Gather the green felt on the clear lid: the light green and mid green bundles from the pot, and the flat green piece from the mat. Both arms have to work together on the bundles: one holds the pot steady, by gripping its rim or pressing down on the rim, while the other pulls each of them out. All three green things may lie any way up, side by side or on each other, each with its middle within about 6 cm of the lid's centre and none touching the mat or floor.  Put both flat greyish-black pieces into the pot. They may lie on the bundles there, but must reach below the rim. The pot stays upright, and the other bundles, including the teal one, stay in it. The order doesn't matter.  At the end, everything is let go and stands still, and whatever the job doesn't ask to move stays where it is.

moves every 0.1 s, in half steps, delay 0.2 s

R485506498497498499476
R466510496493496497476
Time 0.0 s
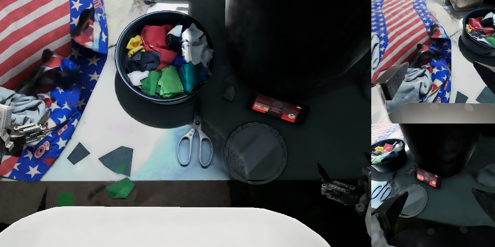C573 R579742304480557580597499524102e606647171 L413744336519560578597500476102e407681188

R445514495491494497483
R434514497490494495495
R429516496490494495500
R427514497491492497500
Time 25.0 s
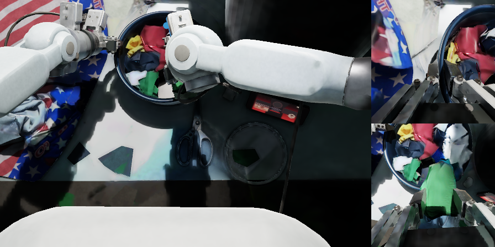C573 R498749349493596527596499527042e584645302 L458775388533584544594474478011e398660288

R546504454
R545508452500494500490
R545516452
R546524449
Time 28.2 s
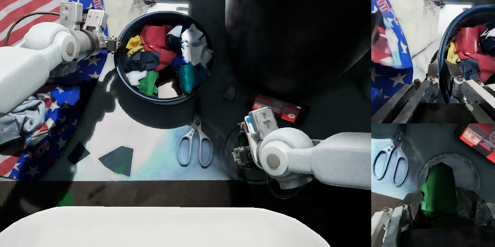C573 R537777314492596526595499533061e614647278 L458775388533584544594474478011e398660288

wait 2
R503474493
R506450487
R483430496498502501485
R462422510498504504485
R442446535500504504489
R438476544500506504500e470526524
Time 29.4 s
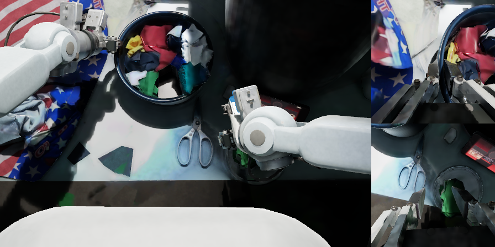C573 R525763320491597525596502527047e610647282 L458775388533584544594474478011e398660288

R445502547499508503500
R446502546498508501500
R444502546499508503500e451530520
R448500548499508503500e453530516
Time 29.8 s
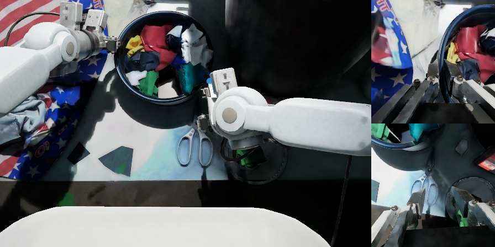C573 R511764329491597524598504521047e599653289 L458775388533584544594474478011e398660288

R447502543497508502500
R445502545499508503500
R446502546499508503500
R447502543498508501500
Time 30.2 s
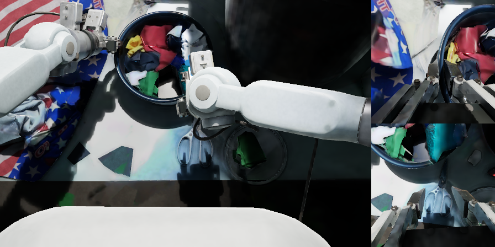C573 R500764338490597523598506516047e588657294 L458775388533584544594474478011e398660288

R446502546498508501500
R445500547499508503500
R454498546499508503500
R460498538499506503500
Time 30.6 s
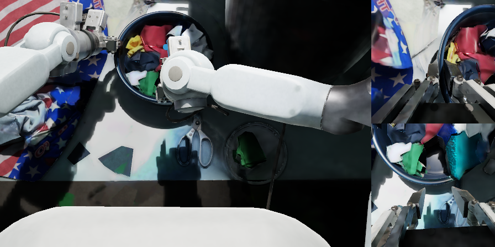C573 R488765346490597522599507511047e576660298 L458775388533584544594474478011e398660288

R468498532498506501500e460510504
R482498521e475508502
R484500515
R485502514500502500500
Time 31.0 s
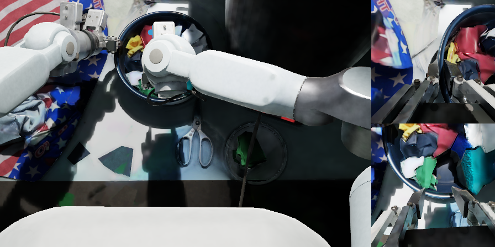C573 R482765352490597522599508508047e568661300 L458775388533584544594474478011e398660288

R480498513
R484498512499504503500
R486498511
R488498510
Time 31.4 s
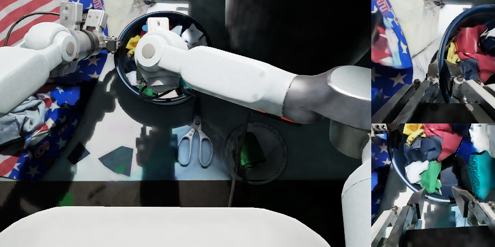C573 R479765354490597522599509506047e564662300 L458775388533584544594474478011e398660288

R487498509
R487498509
R491496508
R496496505
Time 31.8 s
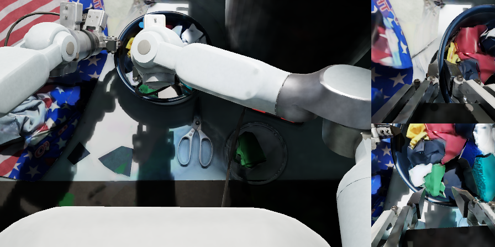C573 R477766356490597522599509505047e562662301 L458775388533584544594474478011e398660288

R498496504
R497496502
R498494504
R497496502
hold
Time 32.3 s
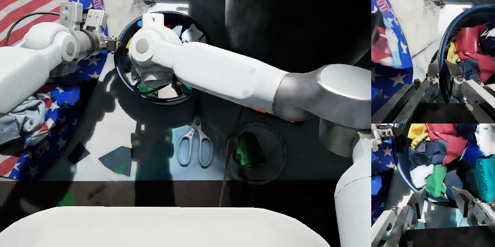C573 R476766356490597522599509505047e561662301 L458775388533584544594474478011e398660288

hold
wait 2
R498516504
R494530506
R498542504
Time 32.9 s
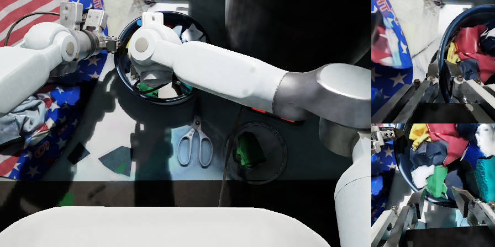C573 R475766357489597522599510505047e560662301 L458775388533584544594474478011e398660288

R499544503
R503548505
R507550507
R516550506
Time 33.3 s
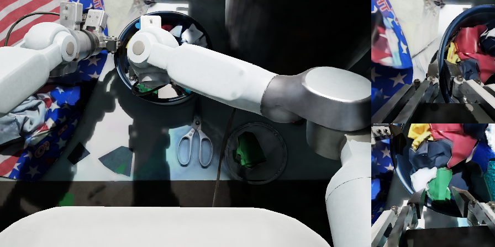C573 R474772359489597522599510505047e556664300 L458775388533584544594474478011e398660288

R520546506
R518532503
R519524500
R517516501500502496460
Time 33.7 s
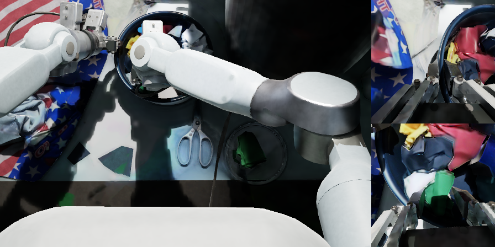C573 R474780360488597522599511506047e552666299 L458775388533584544594474478011e398660288

R517512501500502496460
R524514501500502496463
R519512497501502497468
R519512497501502497468
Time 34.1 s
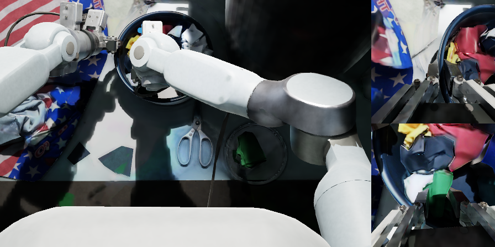C573 R474781360488597522599511505033e551666299 L458775388533584544594474478011e398660288

R519512497500500496468
R518496498
R515484497
R507456500
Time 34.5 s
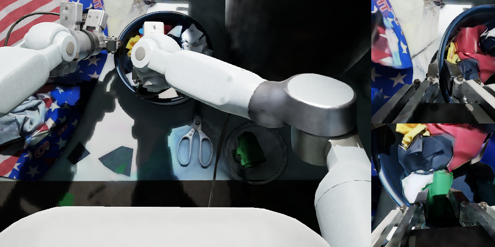C573 R475781360489597522599510505032e552666299 L458775388533584544594474478011e398660288

R487430501
R477406505
R479396504
R479392504
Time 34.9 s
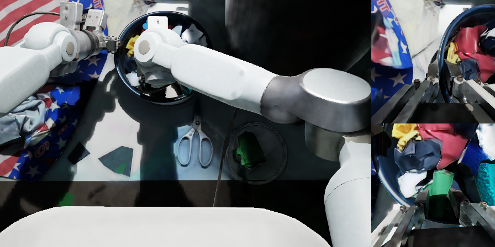C573 R479774360492597521600507504032e557663300 L458775388533584544594474478011e398660288

R479392504
R481432503
R483470504
R489492498
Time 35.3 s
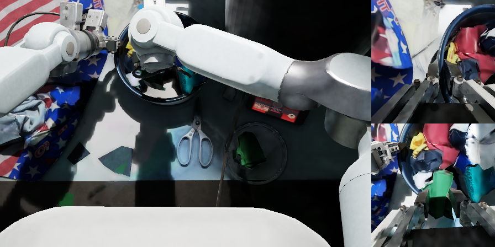C573 R478756360491597521600508504032e563658303 L458775388533584544594474478011e398660288

R492492498
R493494500
R496496500
R497496502
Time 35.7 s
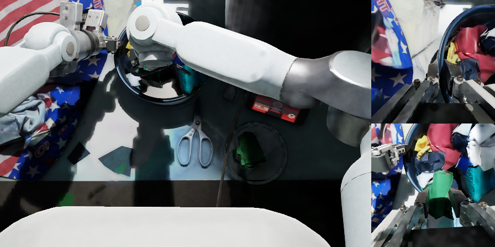C573 R477754360490597522599509505032e563657304 L458775388533584544594474478011e398660288

R498496501
R498498501
hold
hold
R511500488500498500490 L500500500500500500523
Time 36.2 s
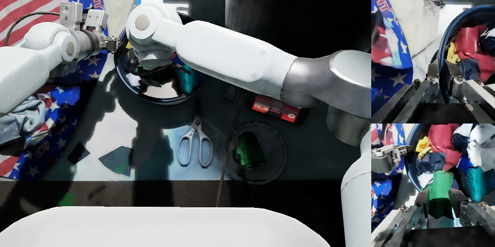C573 R476753360490597522599509505032e564657304 L458775388533584544594474478011e398660288

R523500476500494500490 L502500499500500500523
R539502461500490500490 L500500500500500500519
R543504449500488500490 L500500500500500500505
R544506443499488498490 L492482491
R542504442499486498490 L485464481
